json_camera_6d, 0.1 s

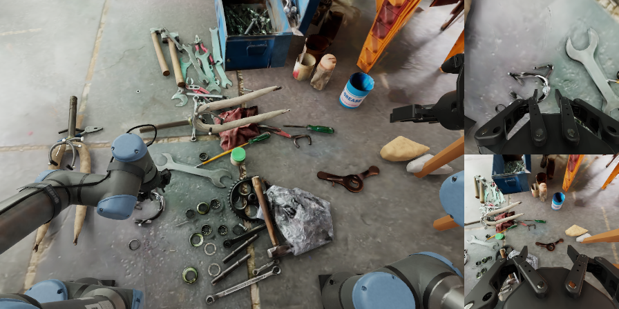R 414 -83 621, -5 0 100, 100 2 5, 87. L -255 131 899, -4 48 88, 77 -55 33, 41. Camera 880, 4 -47 -88
{"right": {"position": [0.414, -0.083, 0.621], "rotation": [0.018, -1.000, -0.001, 0.999, 0.018, 0.049], "gripper": 0.087}, "left": {"position": [-0.255, 0.131, 0.899], "rotation": [-0.638, -0.686, 0.351, 0.769, -0.545, 0.332], "gripper": 0.041}}

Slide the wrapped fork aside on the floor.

{"right": {"position": [0.414, -0.083, 0.621], "rotation": [0.018, -1.000, -0.001, 0.999, 0.018, 0.049], "gripper": 0.087}, "left": {"position": [-0.255, 0.129, 0.894], "rotation": [-0.637, -0.686, 0.351, 0.770, -0.545, 0.332], "gripper": 0.041}}
